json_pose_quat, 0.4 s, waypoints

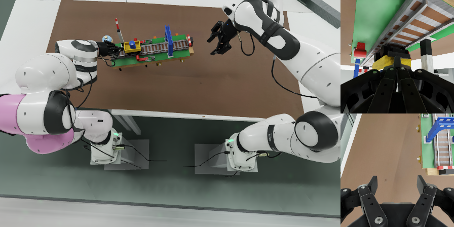R 388 -154 275, -9 47 -88, 97 22 1, 70. L 453 315 135, 51 -59 -63, 76 65 -1, 0. Camera -195 18 1042, 30 1 -95, 5 -100 1
{"right": {"position": [0.388, -0.154, 0.275], "rotation": [0.188, -0.603, -0.759, -0.158], "gripper": 0.070}, "left": {"position": [0.453, 0.315, 0.135], "rotation": [0.392, 0.374, 0.820, -0.182], "gripper": 0.000}}

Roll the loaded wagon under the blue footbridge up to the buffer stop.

{"left": {"position": [0.469, 0.277, 0.131], "rotation": [0.387, 0.373, 0.824, -0.177]}}
